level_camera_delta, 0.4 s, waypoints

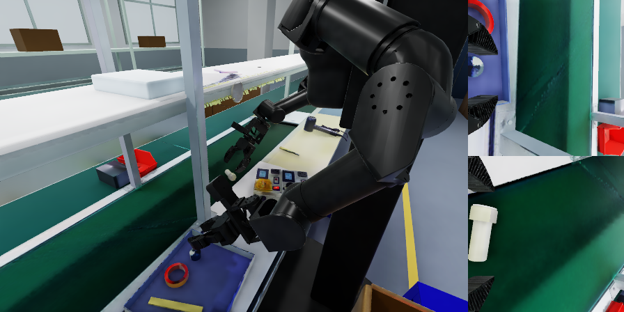R -20 551 933, -57 75 -34, -51 0 86, 100. L -104 509 480, -69 62 37, 47 1 88, 52. Camera 595, 0 46 89, 100 0 0

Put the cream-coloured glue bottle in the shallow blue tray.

R523465524499508501505 L553476596490514485508
